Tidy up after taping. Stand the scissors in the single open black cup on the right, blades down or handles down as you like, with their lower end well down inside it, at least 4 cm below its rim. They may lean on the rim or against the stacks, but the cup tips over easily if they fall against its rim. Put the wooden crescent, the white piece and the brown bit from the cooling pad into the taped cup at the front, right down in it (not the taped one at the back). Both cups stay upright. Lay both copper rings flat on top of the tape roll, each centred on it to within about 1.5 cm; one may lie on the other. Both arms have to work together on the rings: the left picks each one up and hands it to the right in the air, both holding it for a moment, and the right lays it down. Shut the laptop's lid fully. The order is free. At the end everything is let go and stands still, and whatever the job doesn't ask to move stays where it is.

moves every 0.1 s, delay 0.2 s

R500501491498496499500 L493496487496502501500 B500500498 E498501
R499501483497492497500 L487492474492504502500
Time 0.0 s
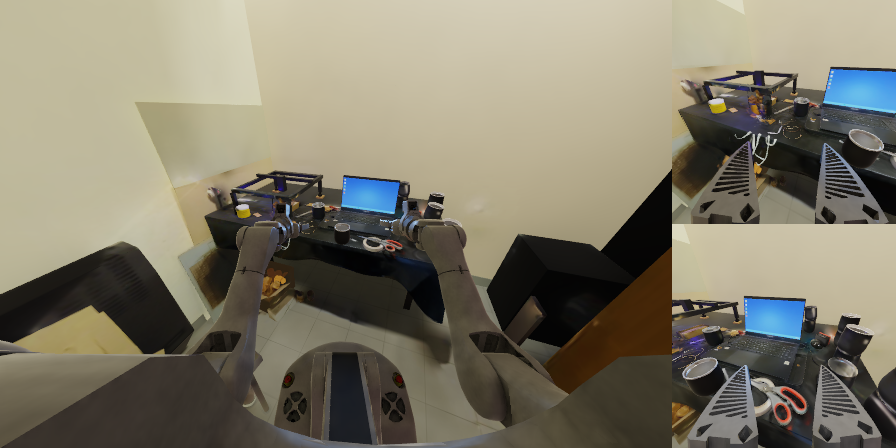C531 R566612441502541591600499498119e553594284 L449615440501544590600498500119e439593284 E500530

R500503485497493497500 L488493479494502501500
R499504484497493497500 L488492480494502501500
R497504479496490497500 L488491473491504501500
R499504476495489496500 L483489470493505502500
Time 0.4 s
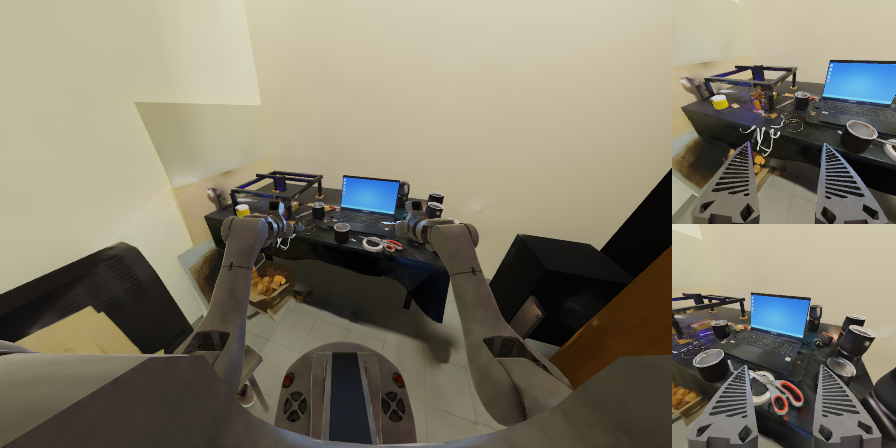C531 R566611437496544590600496507119e559595283 L445613432503552586600500497119e434592284 E500530

R501504485496494497500 L489491483495503502500
R500503492498497499500 L493498490495501502500e445472502
R496503487497493498500 L486496481491501502460e431456504
R497503480496490497500 L475490470488502504460e423442503
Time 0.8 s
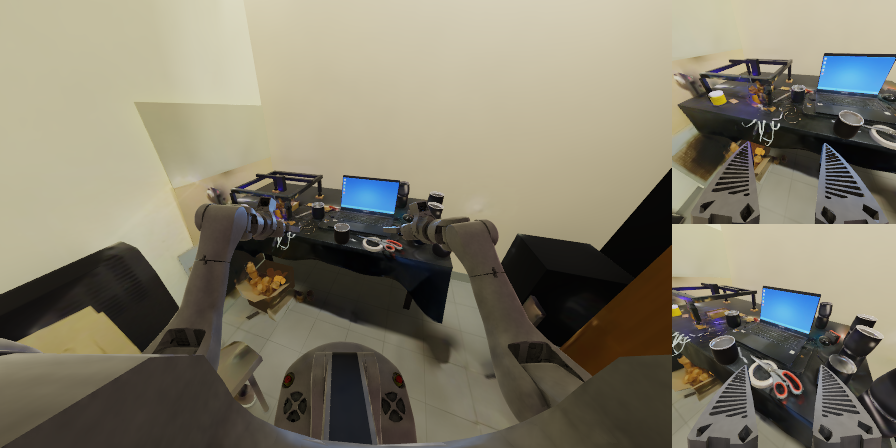C531 R566612430488548587598493517119e569596281 L442610423508558581600500491119e423588284 E500530

R500504477495489496500 L468487459486503505460e419429500
R501504484496492497500 L467488461487503505460e432435498
R501504484497493496486 L461485456486503505468e436430495
R497503480496490496486 L459482454486503505492e443426493
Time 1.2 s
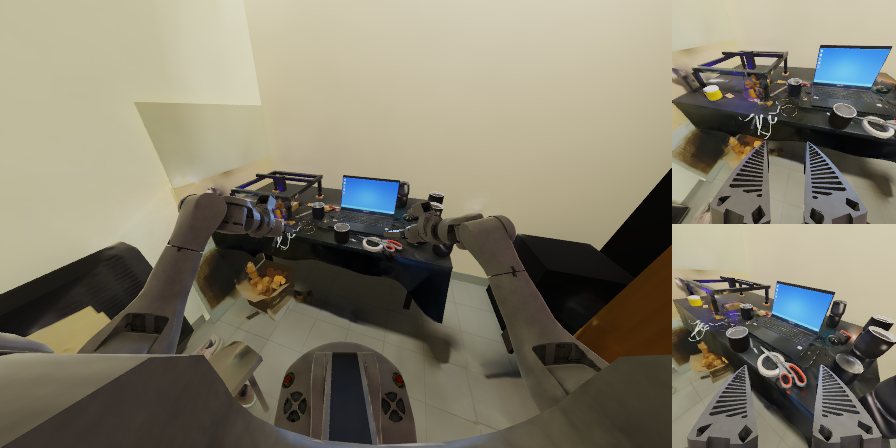C531 R565612424479553582595490530119e578595280 L442609418511564576599499487053e407577285 E500530

R499504477495489496495 L458480454486503505500e451426491
R502503484496493497500 L463483468490501505500e465439492
R500504484496492497500 L465483474492501505500e476448493
R497504480496490497500 L472483474492502503500
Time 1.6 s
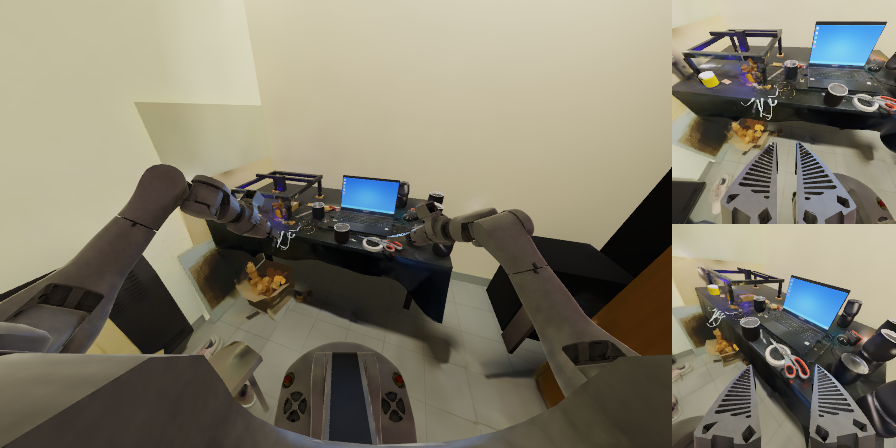C531 R565612417472558576590487542104e588592278 L435606403513576563598500480033e390557283 E500530

R501500480496489496500 L475485472491503503500
R499501486497492497500e523487498 L481489481494502503500e489457493
R501500487497492496500 L480484482495502503500e491455491
R501500483497490496500 L482483476493503502500
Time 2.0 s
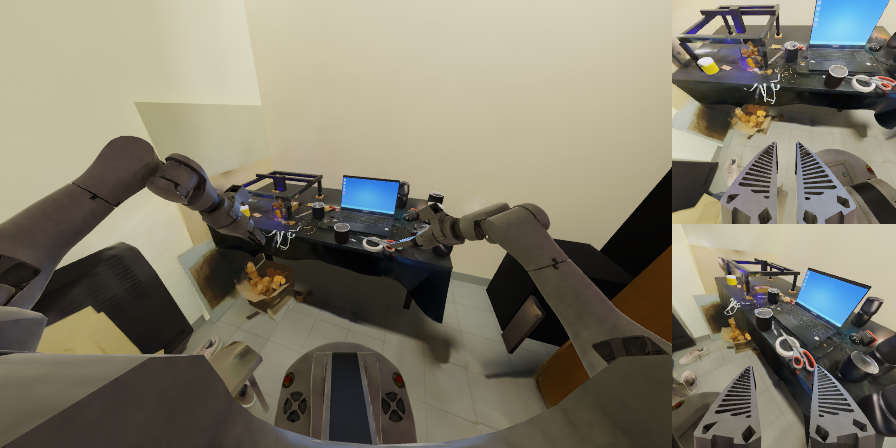C531 R564614410465564569583487554104e598588277 L427602391513584552597501476033e383538280 E500530

R501499481497489496500 L478478475493503502500
R500500487497492497500 L482479485496502502500
R500500487497492497500 L481472489498502502500
R499499483497490497500 L482477480494503502500
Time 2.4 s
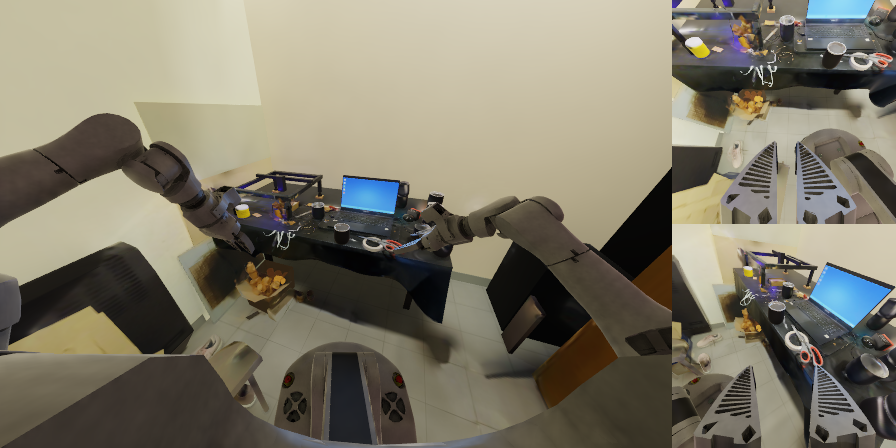C531 R564614403460569561574486565104e606582277 L421601379513591540596499471033e381520277 E500530

R500499480496489496500 L478467478494504502500e504435488
R500499487497492497500 L482466484497503502500e504443488
R500498483497490496500 L479464478495503502500e508439485
R498500472494484495500 L475463472494504502500e513431483
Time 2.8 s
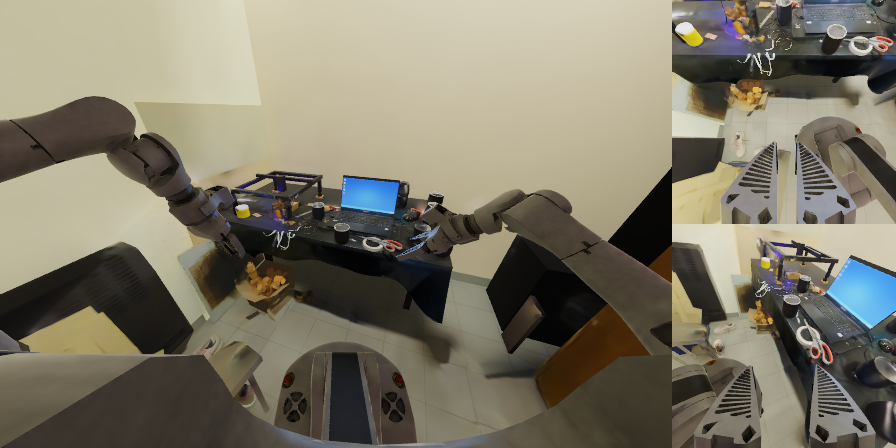C531 R564615396456574551564486575104e612576277 L418601372512594530594498467033e381507277 E500530

R501499468494482494500 L478464480496503502500e513441483
R504496470495483493500 L479466490e511452483
R502499469494483493500e518468505 L482469500502500502500e509464485
R503497473495484493500e516469506 L490473510505499501500e506477489
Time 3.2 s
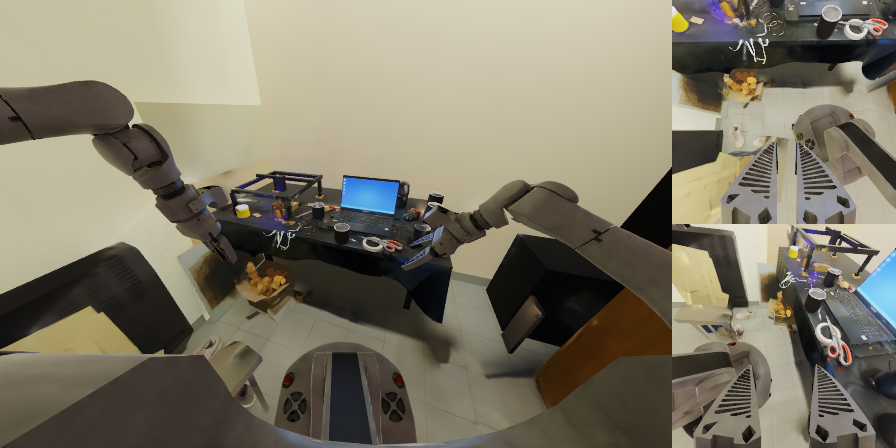C531 R563616384451581534545490589104e618568277 L415599363513597520593495464033e384494275 E500530

R506491487498490496500 L497484511504500501500
R503493489499492497500 L501491507
R501499485497491497500 L501497503
R501499486498492497500e506485503 L500498503e505488498
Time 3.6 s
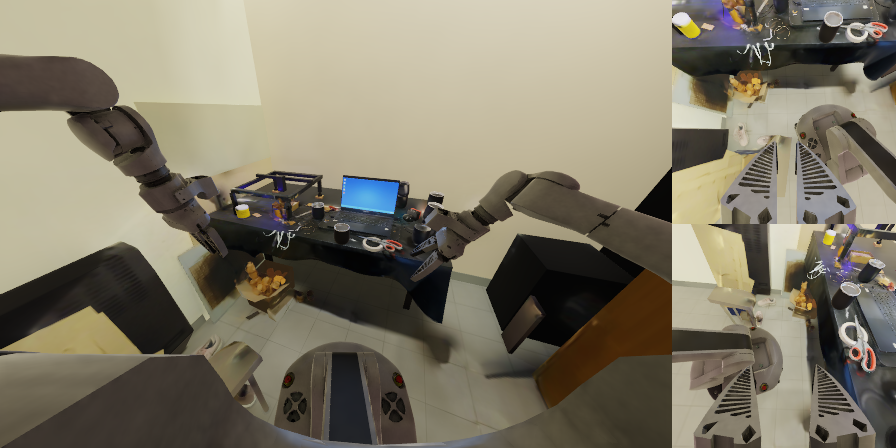C531 R563616374453586519527494596104e623559279 L411592363511597523593498464033e386485272 E500530

R501497491499494497500e507483502 L500499502e507485499
R502494495500495498500 L501491507
R500494495500496499500 L502494505
R500499493499496499500 L502498502
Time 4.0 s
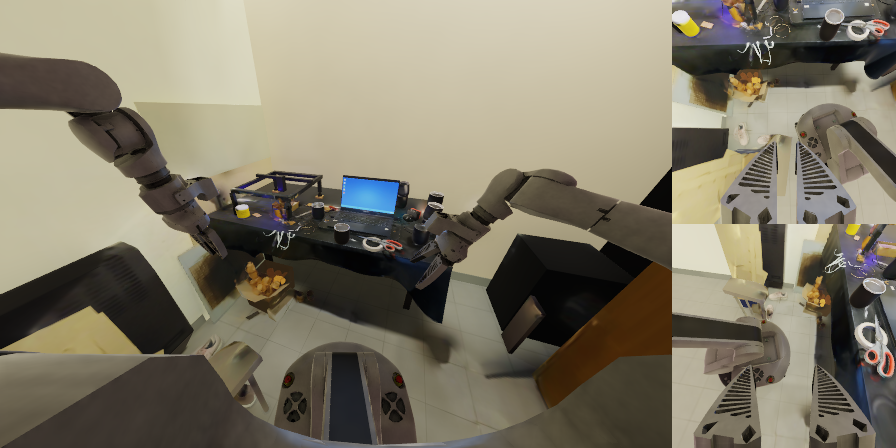C531 R563617368455589510517497598104e625555280 L411592363511597522593498464033e388482273 E500530

R500500493499496499500 L502499501e507487499
R500499495499497499500e504489502 L502499501e508486499
R500500495499497498500e504487502 L502491507
R501492501501497499500 L503496503
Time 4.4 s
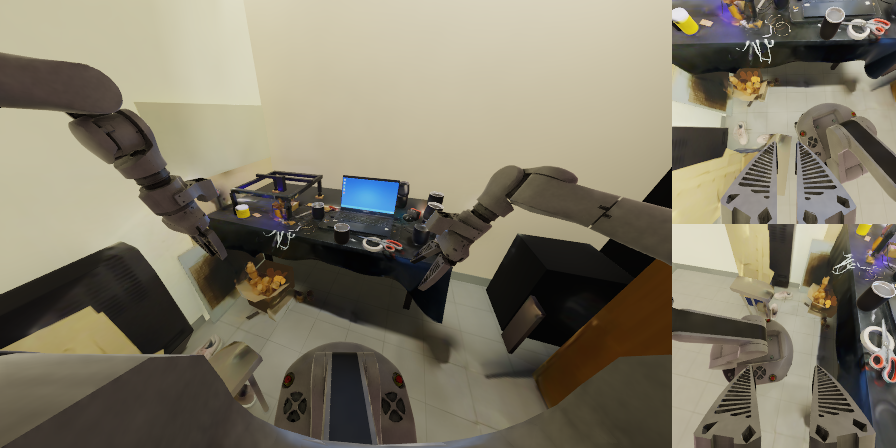C531 R563617364455589506512499599104e625554280 L410593363511597522593498464033e389480273 E500530

R499495501 L502499501
L502499501
L502499502
L502499502
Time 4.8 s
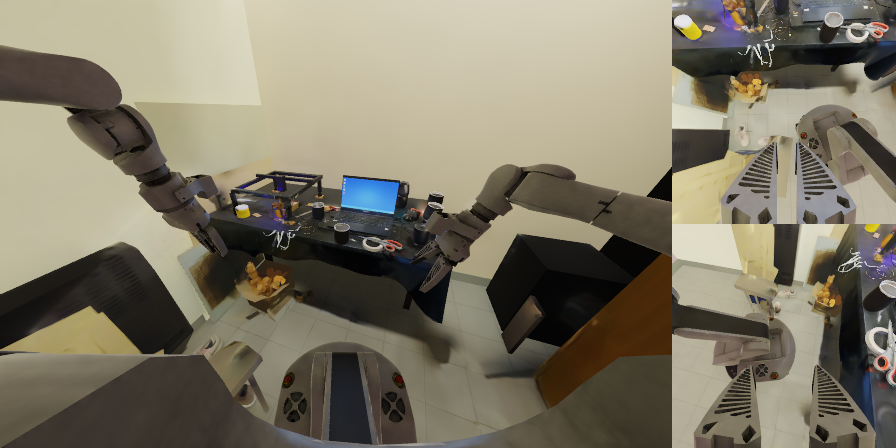C531 R563617364456590505509499600104e626551281 L411592363511597523593498464033e390479273 E500530

L502499501
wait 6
B505501498
B510502496
B514503494
B518504492
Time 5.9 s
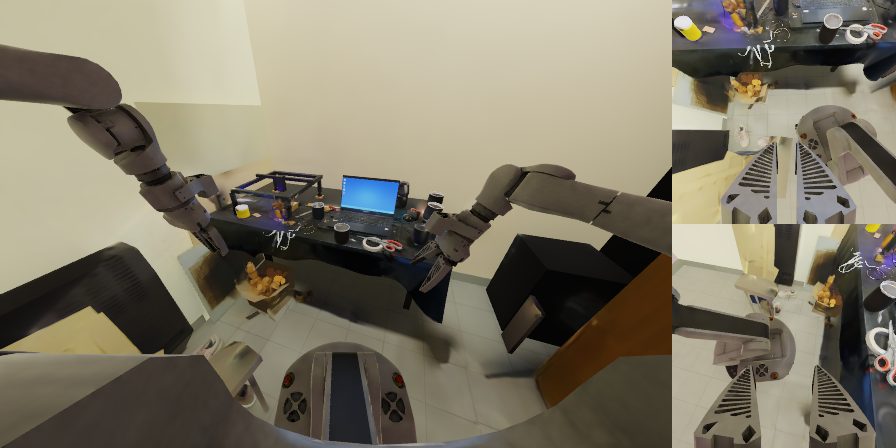C531 R563617364456590504509499600104e626551281 L411591364511597523593498464033e390478273 E500530

B520505492
B521506492
B521506492
B521506492
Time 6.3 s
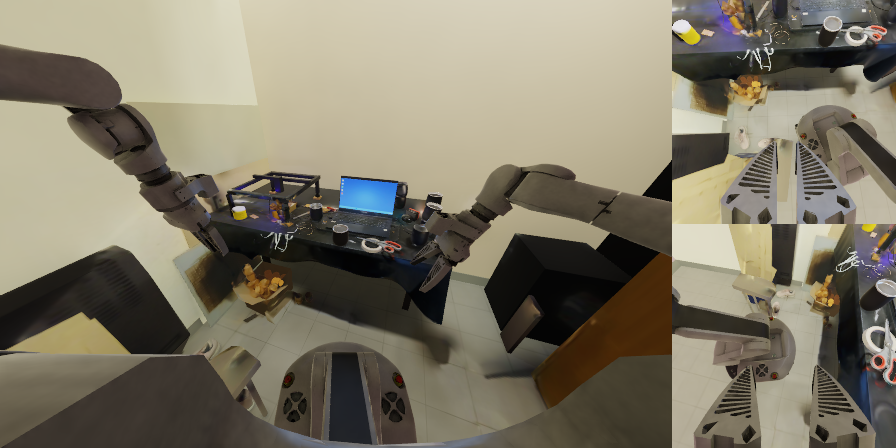C530 R566614361456590505509499600104e629549278 L414589361511597523593498463033e393476270 E500530

B522506492
B522507492
B522507492
B522507492
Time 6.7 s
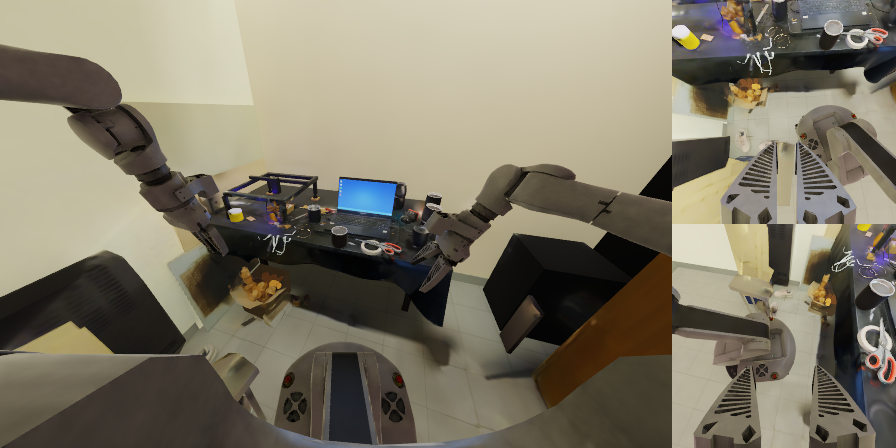C531 R565616363456590504509499600104e628551280 L413591364511597523593498463033e392478272 E500530

B521507492
B521506492
B521506492
B521506492
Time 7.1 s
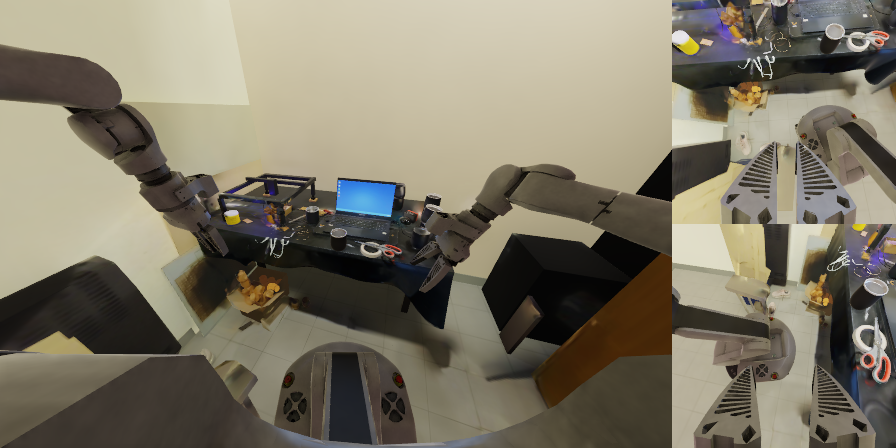C531 R562618363456590505509499600104e625553280 L411593364511597523593498463033e389480273 E500530

B521506492
B522507492
B522507492
B522507492
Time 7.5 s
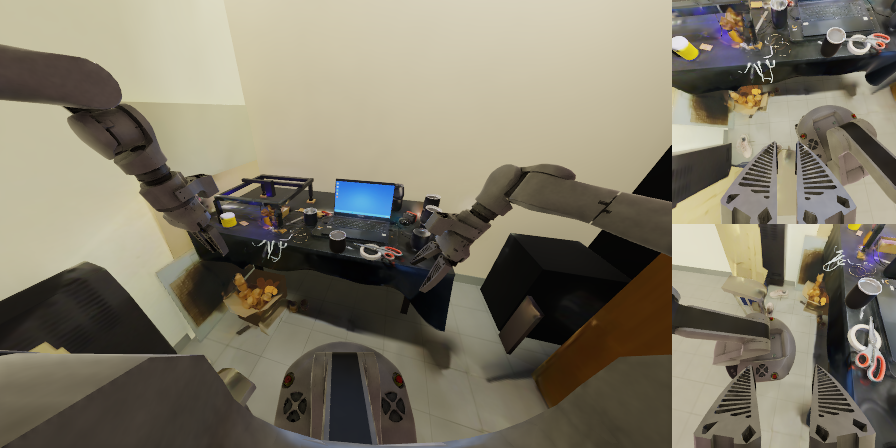C531 R562616365456590504507499600104e626551283 L411591363511597524594498465033e391478272 E500530

B521507492
B521506492
B521506492
B521506492
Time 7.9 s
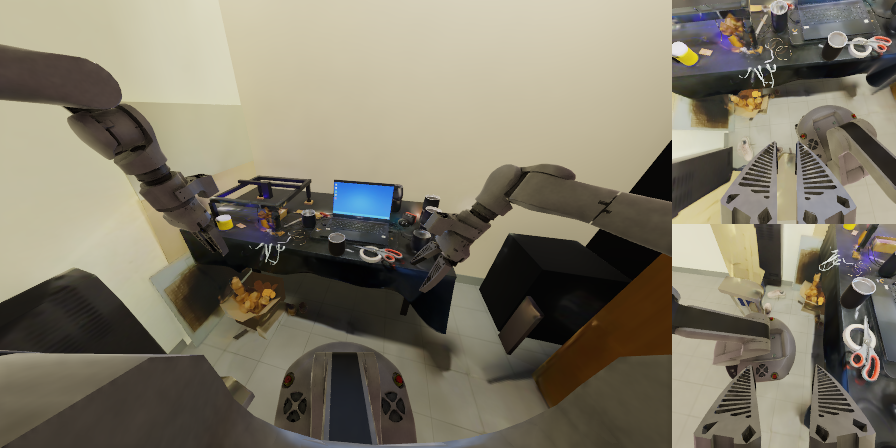C530 R562615364456590505510499600104e624549281 L410589366511597523593498463033e388476274 E500530

B521506492
B521507492
B521507492
B521507492
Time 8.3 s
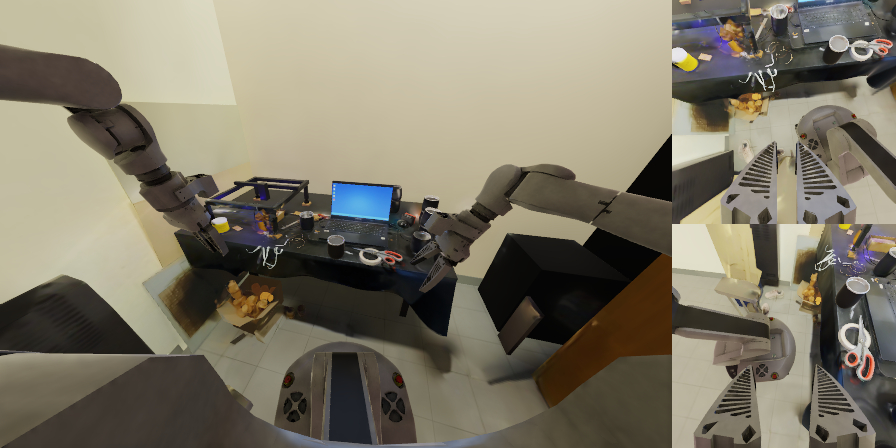C531 R565615361456590505511499599104e627550277 L414590364512597523592498462033e391477273 E500530

B521507492
B522507492
B522507492
B522506492
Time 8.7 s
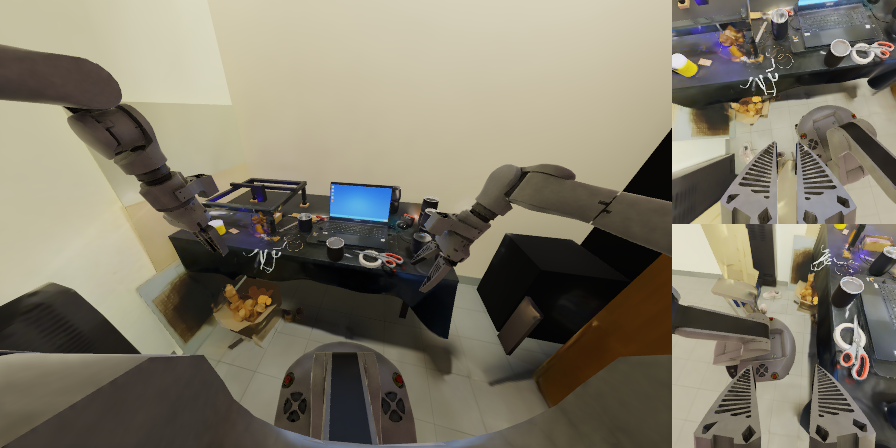C530 R568616369456590505510499599104e630550285 L416590371512597523593498462033e394477280 E500530

B521506492
B521506492
B521507492
B521507492
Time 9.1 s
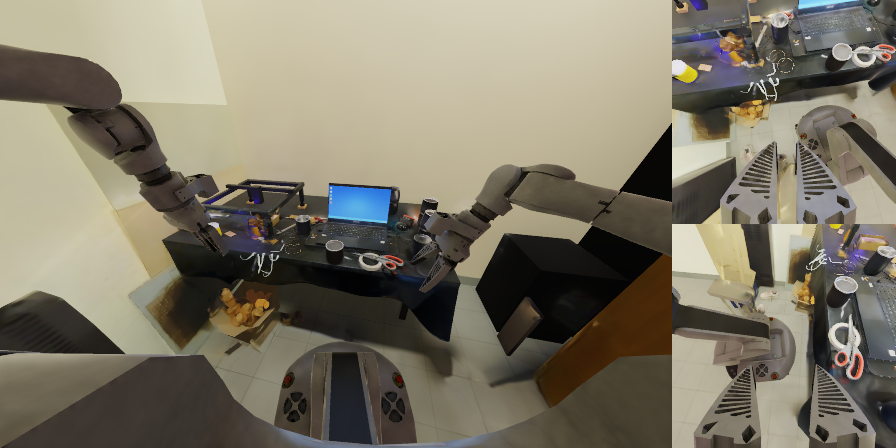C531 R563616363456590505510499599104e625551280 L412591365512597523593498462033e389478274 E500530

B521507493
B521507492
B521507492
B521507492
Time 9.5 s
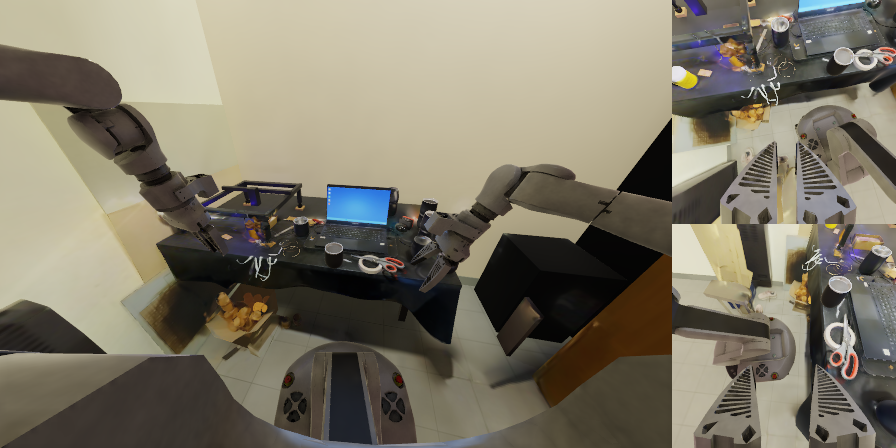C531 R564614363456590505510499600104e626548280 L413589365511597523593498463033e390476274 E500530

B521506492
B521506492
B522506492
B522507492
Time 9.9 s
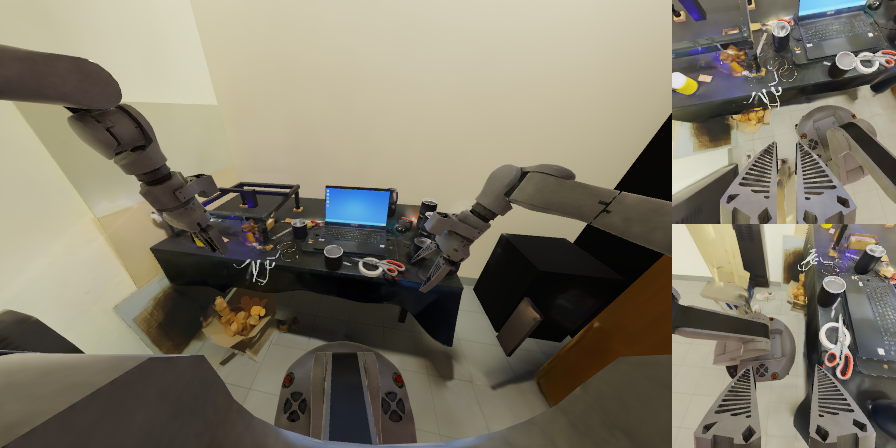C530 R563616365456590505510499600104e625551281 L411591366511597523593498463033e389478275 E500530

B521507492
B521507492
B521507492
B521507492
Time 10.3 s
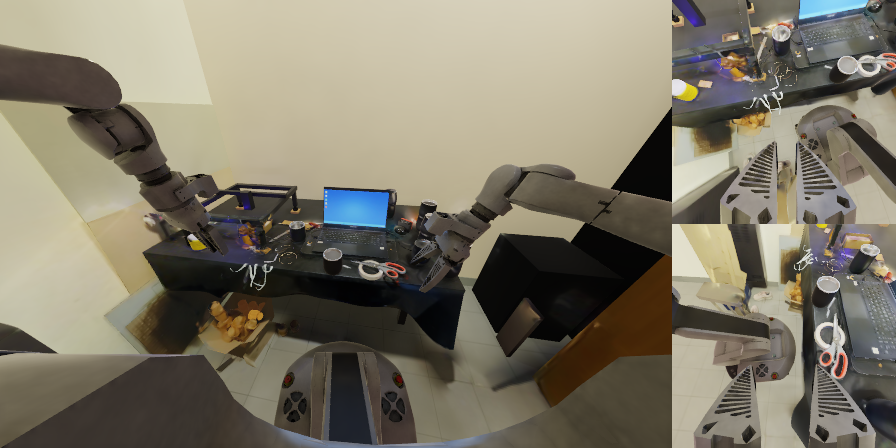C530 R564614366456590505510499600104e627548282 L413588367511597523593498463033e391476276 E500530

B521507492
B521507492
B521506492
B521506493
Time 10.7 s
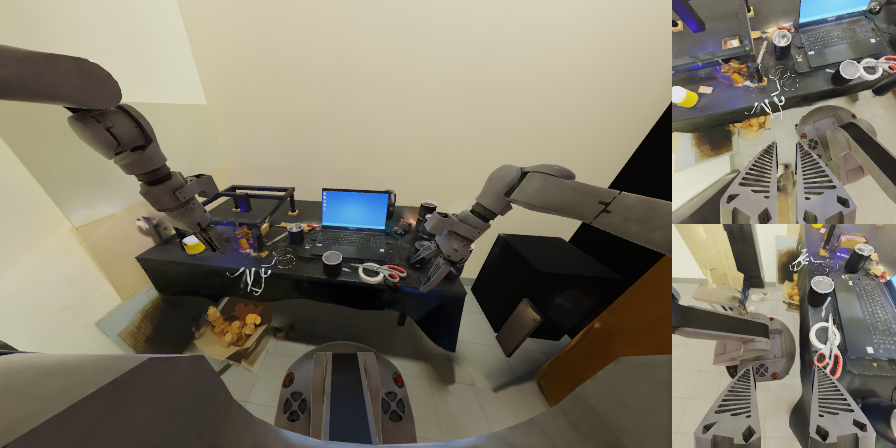C531 R564615364456590505511499599104e625550280 L412590366512597523592498462033e389477276 E500530

B521506492
B521506492
B521507492
B521507492
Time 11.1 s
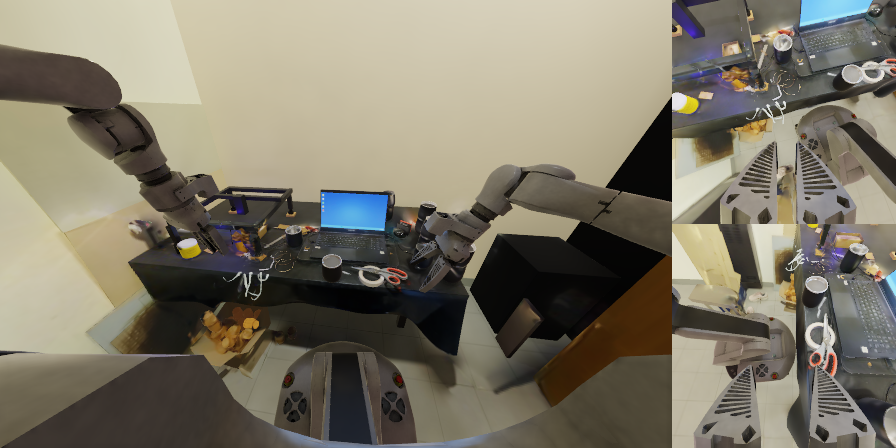C530 R563613364456590505511499599104e625547280 L412587367512597523592498462033e389475276 E500530

B521507492
B521507492
B521507492
B521506492
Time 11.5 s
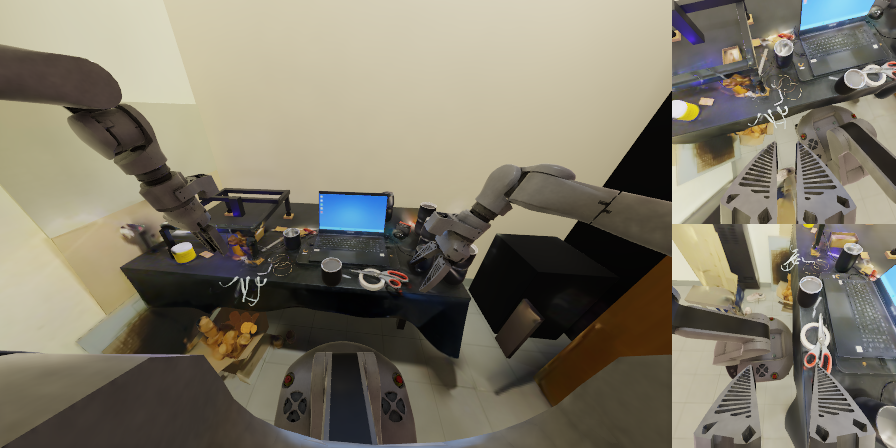C531 R564618363456590505509499600104e627553280 L412593364511597523593498463033e391480273 E500530

B521506492
B521506492
B521506492
B521506492
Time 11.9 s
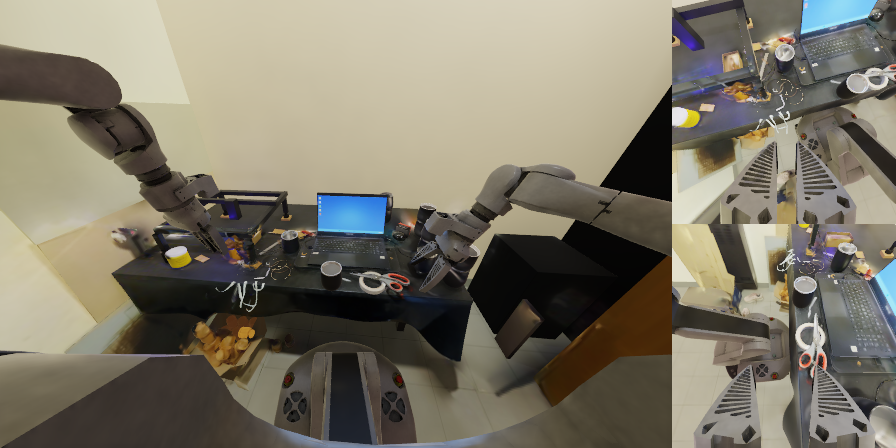C530 R563614365456590504508499600104e626548282 L412588365511597523593498464033e391475273 E500530

B521506492
B521506492
B521506492
B521506492
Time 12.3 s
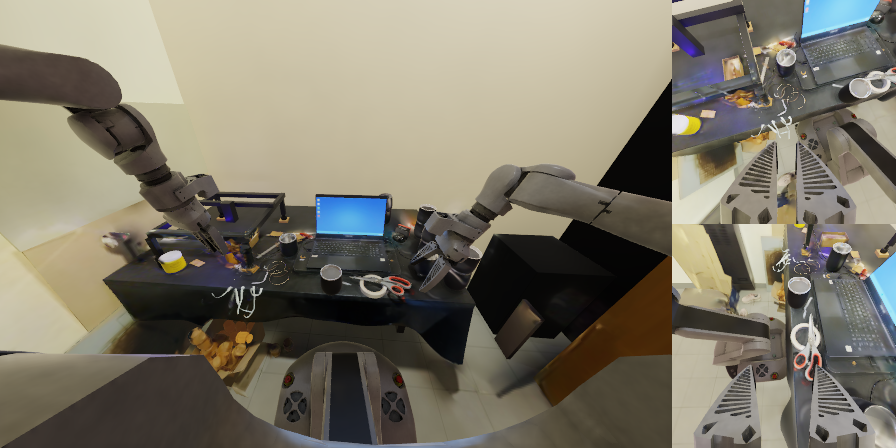C530 R564615363456590505510499600104e627550280 L413590365511597523593498463033e391477274 E500530

B522505492
B522505492
B522505492
B522505492
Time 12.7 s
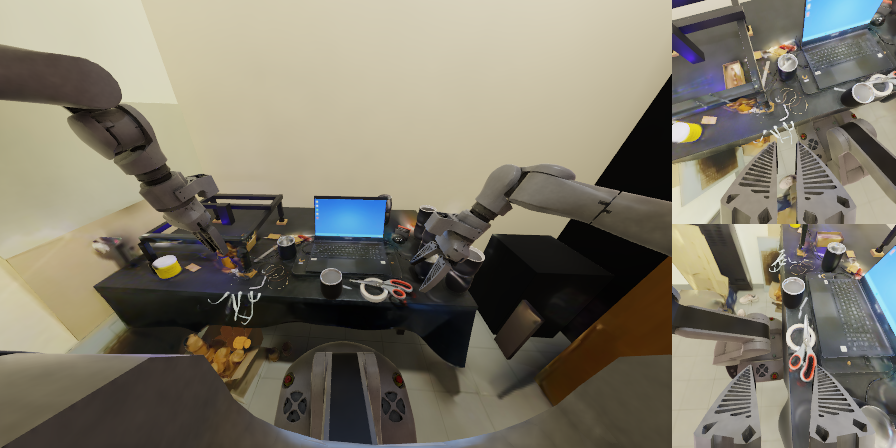C530 R564610366456590504509499600104e627545283 L412585366511597523593498464033e391472274 E500530

B522505492
B521504492
B521504492
B522504492
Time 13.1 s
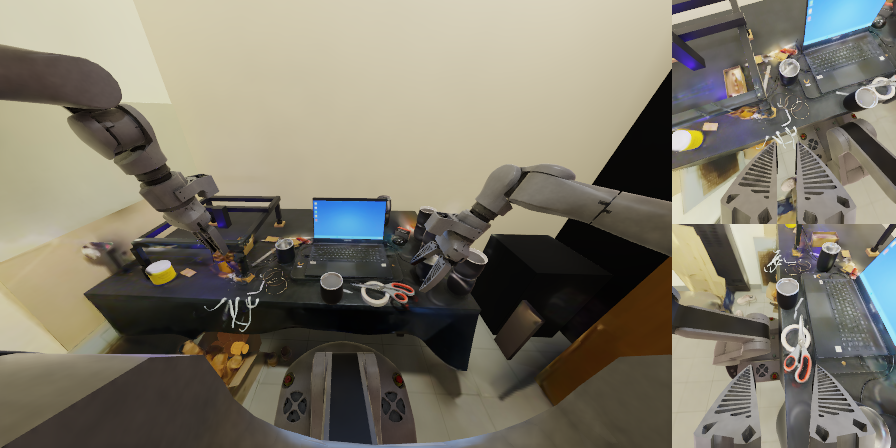C531 R563620368456590505509499600104e626555285 L411595369511597523593498463033e390482278 E500530

B522503492
B522503492
B522503492
B522503492
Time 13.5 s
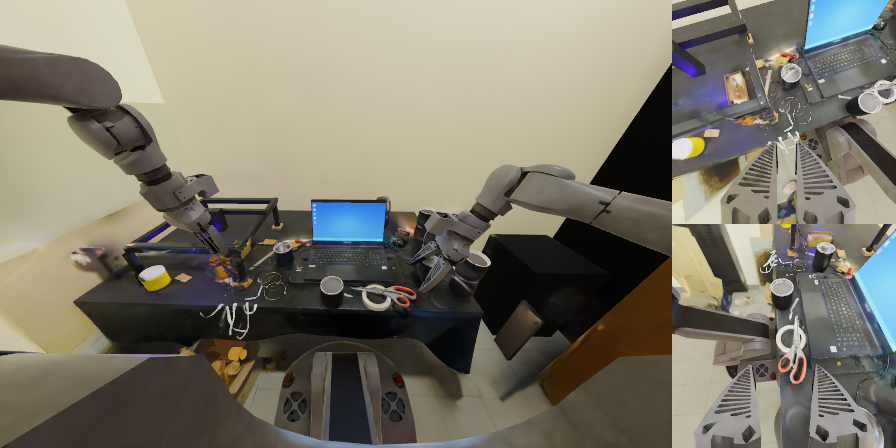C530 R565613364456590505509499600104e628547281 L414587365511597523593498463033e392475274 E500530

B522503492
B522503492
B522503493
B517502495
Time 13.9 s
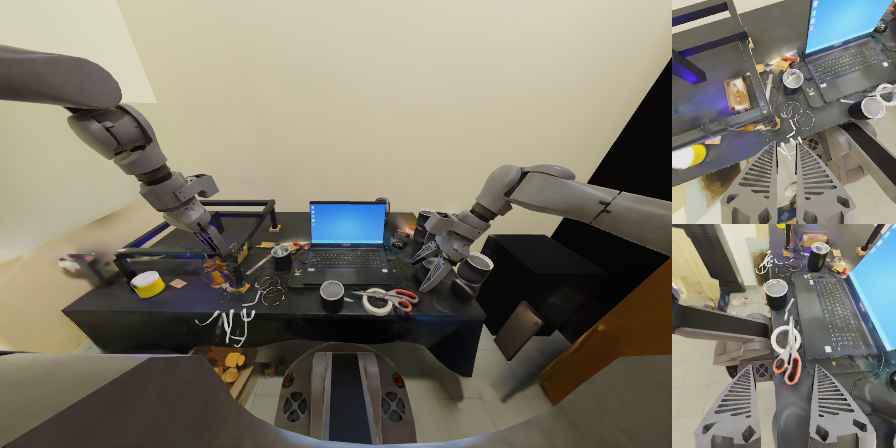C530 R564616367456590505510499599104e625550283 L412591369512597523593498462033e389478278 E500530

B512501497
B508500499
hold
hold
